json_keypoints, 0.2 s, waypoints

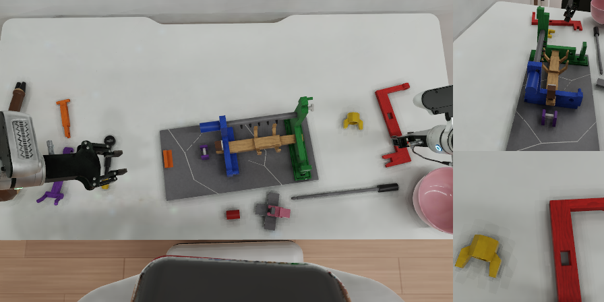R 351 -414 41, 27 2 -96, 21 -98 3, 34. L 274 230 191, 19 -70 -68, -96 -27 0, 31. Camera 145 3 861, 22 1 -98, -2 -100 -2
{"right": {"points": [318.5, -416.7, 156.4, 345.4, -387.5, 40.0, 356.7, -439.9, 41.8]}, "left": {"points": [250.5, 314.5, 273.2, 249.1, 223.3, 191.2, 298.6, 237.1, 191.0]}}

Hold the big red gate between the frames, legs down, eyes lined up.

{"right": {"points": [322.6, -414.9, 148.0, 349.4, -385.2, 31.6, 360.9, -438.5, 33.4]}, "left": {"points": [250.5, 314.4, 273.4, 249.1, 223.2, 191.2, 298.8, 237.1, 191.1]}}
